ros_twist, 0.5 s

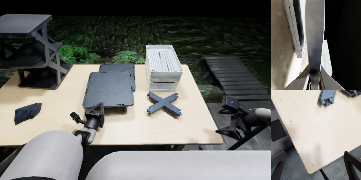R 343 -291 130, 35 45 -82, 88 -45 13, 90. L 461 220 82, 98 -19 -1, 1 0 100, 11. Base. Camera 61 61 607, 69 -1 -72, 0 -100 1

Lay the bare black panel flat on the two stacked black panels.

right_twist: {linear: {x: 0.000, y: 0.000, z: 0.000}, angular: {x: 0.00, y: 0.00, z: 0.00}}
right_gripper: {position: 0.090}
left_twist: {linear: {x: 0.101, y: 0.003, z: -0.007}, angular: {x: -0.02, y: 0.00, z: -0.07}}
left_gripper: {position: 0.000}
cmd_vel: {linear: {x: 0.000, y: 0.000}, angular: {z: 0.000}}
